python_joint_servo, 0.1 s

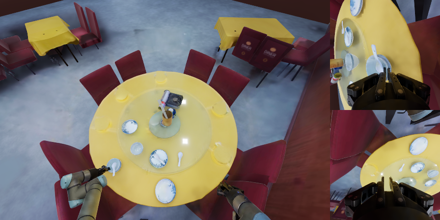R joints 45 -128 111 -95 -71 -41, 369 -303 407, 46 1 -89, -1 100 0, 19. L joints 122 -71 119 -144 -126 -9, 454 507 70, 37 -45 -81, -52 62 -58, 6. Camera 312 24 1224, 55 3 -83, 5 -100 0
right.servo_j([0.789, -2.228, 1.946, -1.652, -1.235, -0.715])
right.gripper.move(0.019)
left.servo_j([2.135, -1.240, 2.071, -2.511, -2.199, -0.159])
left.gripper.move(0.006)

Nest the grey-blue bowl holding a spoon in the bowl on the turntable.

right.gripper.move(0.020)
left.servo_j([2.134, -1.232, 2.072, -2.519, -2.198, -0.159])
left.gripper.move(0.000)
